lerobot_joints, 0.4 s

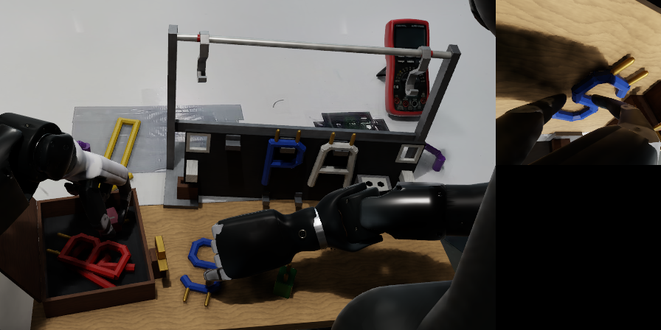R joints -64 -22 81 12 -75 -18 -16, 385 98 12, 37 37 -85, -44 88 19, 25, tips -6 89 168, -6 138 177, -16 96 119, -34 97 119, -51 98 109. L joints -50 54 -41 0 17 8 -53, 431 239 55, -30 -14 -94, 89 -40 -23, 23, tips -14 95 169, -15 144 176, 1 103 122, 22 107 121, 38 110 118. Camera -115 202 719, 70 -17 -70, -14 -98 10
{"right_j1.pos": -64.3, "right_j2.pos": -22.3, "right_j3.pos": 81.2, "right_j4.pos": 12.3, "right_j5.pos": -75.3, "right_j6.pos": -18.2, "right_j7.pos": -15.8, "right_grip.pos": 26, "right_thumb_x.pos": -5.5, "right_thumb_y.pos": 88.6, "right_thumb_z.pos": 168.4, "right_index_x.pos": -5.8, "right_index_y.pos": 137.9, "right_index_z.pos": 176.8, "right_middle_x.pos": -16.3, "right_middle_y.pos": 96.5, "right_middle_z.pos": 119.1, "right_ring_x.pos": -33.9, "right_ring_y.pos": 97.2, "right_ring_z.pos": 118.7, "right_little_x.pos": -50.7, "right_little_y.pos": 97.5, "right_little_z.pos": 108.6, "left_j1.pos": -50.4, "left_j2.pos": 53.6, "left_j3.pos": -40.8, "left_j4.pos": 0.1, "left_j5.pos": 17.0, "left_j6.pos": 7.6, "left_j7.pos": -53.2, "left_grip.pos": 24, "left_thumb_x.pos": -13.7, "left_thumb_y.pos": 95.2, "left_thumb_z.pos": 169.4, "left_index_x.pos": -14.6, "left_index_y.pos": 144.0, "left_index_z.pos": 176.4, "left_middle_x.pos": 1.1, "left_middle_y.pos": 103.3, "left_middle_z.pos": 121.7, "left_ring_x.pos": 21.8, "left_ring_y.pos": 106.7, "left_ring_z.pos": 120.8, "left_little_x.pos": 37.6, "left_little_y.pos": 109.6, "left_little_z.pos": 117.6}

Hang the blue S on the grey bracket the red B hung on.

{"right_j1.pos": -67.6, "right_j2.pos": -21.8, "right_j3.pos": 88.6, "right_j4.pos": 13.7, "right_j5.pos": -71.4, "right_j6.pos": -12.6, "right_j7.pos": -18.2, "right_grip.pos": 30, "right_thumb_x.pos": -5.5, "right_thumb_y.pos": 88.8, "right_thumb_z.pos": 168.3, "right_index_x.pos": -5.8, "right_index_y.pos": 137.5, "right_index_z.pos": 176.7, "right_middle_x.pos": -16.3, "right_middle_y.pos": 96.5, "right_middle_z.pos": 119.1, "right_ring_x.pos": -33.9, "right_ring_y.pos": 97.2, "right_ring_z.pos": 118.7, "right_little_x.pos": -50.7, "right_little_y.pos": 97.6, "right_little_z.pos": 108.6, "left_j1.pos": -50.4, "left_j2.pos": 53.6, "left_j3.pos": -40.8, "left_j4.pos": 0.1, "left_j5.pos": 17.0, "left_j6.pos": 7.6, "left_j7.pos": -53.2, "left_grip.pos": 30, "left_thumb_x.pos": -13.6, "left_thumb_y.pos": 95.9, "left_thumb_z.pos": 169.2, "left_index_x.pos": -14.5, "left_index_y.pos": 143.3, "left_index_z.pos": 176.2, "left_middle_x.pos": 1.1, "left_middle_y.pos": 103.3, "left_middle_z.pos": 121.7, "left_ring_x.pos": 21.8, "left_ring_y.pos": 106.7, "left_ring_z.pos": 120.8, "left_little_x.pos": 37.6, "left_little_y.pos": 109.6, "left_little_z.pos": 117.6}
